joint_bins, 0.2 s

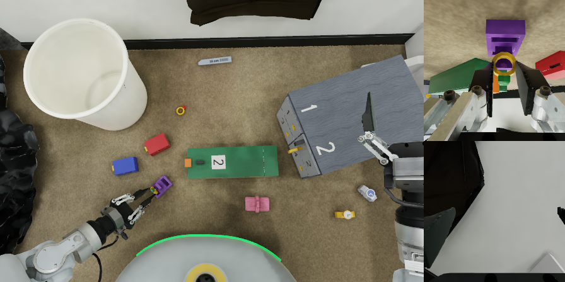R joints -90 82 38 111 -28 22 3, 464 -243 474, 98 13 18, -1 -80 61, 100. L joints 34 -38 77 -71 126 32 6, 303 240 52, 55 -54 -64, 70 72 0, 25. Camera 306 1 860, 19 8 -98, 3 -100 -7

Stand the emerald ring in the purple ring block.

128 128 128 128 128 128 128 255 128 128 128 129 128 128 128 36
